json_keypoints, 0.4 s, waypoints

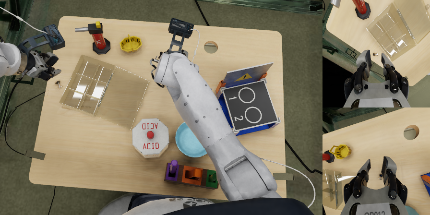R 590 47 74, 59 3 -81, -16 -97 -15, 32. L 498 403 120, 29 -37 -88, -79 -62 0, 27. Camera 125 50 1030, 29 2 -96, 8 -100 0
{"right": {"points": [518.6, 43.4, 170.4, 593.9, 71.9, 77.8, 585.5, 21.6, 69.9]}, "left": {"points": [462.6, 447.8, 225.9, 479.1, 388.4, 120.3, 516.2, 417.5, 120.2]}}

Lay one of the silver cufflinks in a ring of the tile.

{"right": {"points": [502.0, 28.4, 162.1, 575.7, 70.1, 73.2, 587.8, 19.4, 74.7]}, "left": {"points": [462.5, 448.3, 225.8, 479.0, 388.5, 120.3, 516.5, 418.1, 120.2]}}
